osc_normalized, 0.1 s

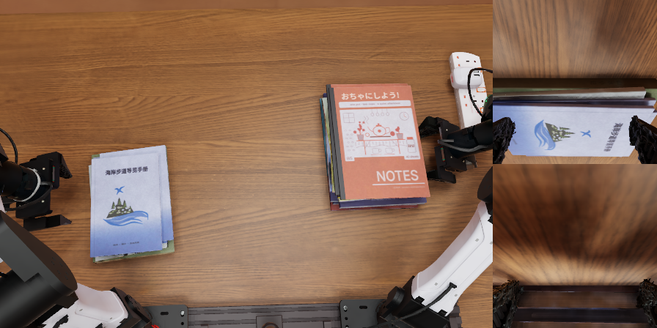R 339 -362 15, 3 56 -83, -100 2 -2, 89. L 241 386 101, 2 -24 -97, 99 10 0, 89. Camera 32 35 897, 32 -1 -95, -3 -100 0

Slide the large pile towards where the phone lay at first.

[0.006, 0.033, 0.014, 0.018, -0.011, -0.014, -1.00, 0.000, 0.000, 0.000, 0.000, 0.000, 0.000, -1.00]
